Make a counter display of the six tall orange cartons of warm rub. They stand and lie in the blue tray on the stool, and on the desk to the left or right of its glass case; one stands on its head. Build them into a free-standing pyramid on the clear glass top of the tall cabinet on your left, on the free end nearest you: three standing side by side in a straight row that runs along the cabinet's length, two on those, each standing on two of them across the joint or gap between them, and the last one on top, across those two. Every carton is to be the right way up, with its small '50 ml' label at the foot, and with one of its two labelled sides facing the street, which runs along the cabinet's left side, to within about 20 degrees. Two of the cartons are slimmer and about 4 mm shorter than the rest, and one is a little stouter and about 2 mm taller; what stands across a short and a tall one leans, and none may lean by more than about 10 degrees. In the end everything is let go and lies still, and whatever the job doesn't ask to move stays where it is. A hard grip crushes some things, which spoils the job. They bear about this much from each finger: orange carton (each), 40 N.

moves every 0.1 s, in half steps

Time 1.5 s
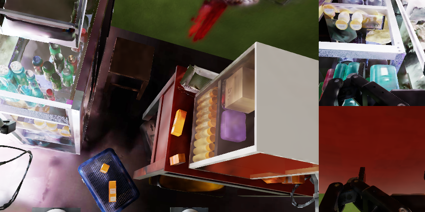C566 R720730307499588547400499499088e645667182 L429730308502589546400500503088e472676166

R492492489498490500470 L514508496498502500469
R486486476498482500470 L527516490496504503469
R477474459496472501473 L544526483494506503472
R472472450496466501482 L549532478493506505483
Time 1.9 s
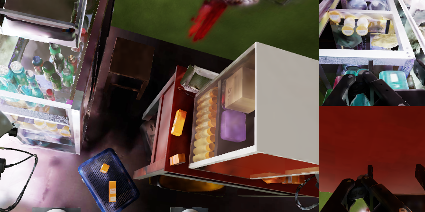C566 R716727301492589544401500484062e645669178 L435734306502590543400499507060e473678164

R468472448498466500492 L551538476493506505493
R470474450500466500500 L551536476493504505500
R470476448500468498500 L549536474491504505500
R472474448500468498500 L549536474489504506500
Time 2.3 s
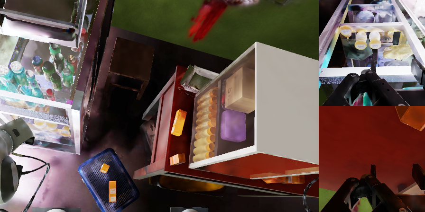C566 R710721290482589541408500460058e646675170 L446742301501593536401496511057e475681161

R470476448502468498500 L549538478487504506500
R469480446502466500500 L549538478487504506500
R469484446502466502500 L551536478486504504500
R471486446502466502500 L551534478486502504500
